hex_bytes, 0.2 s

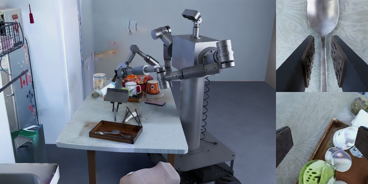R -175 693 2123, -53 83 -20, -35 0 94, 78. L -161 816 1872, -15 97 20, 99 14 8, 19. Camera 847, 0 34 94, 100 0 0

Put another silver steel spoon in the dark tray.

8008008008008008000037F0807868800800800C0A
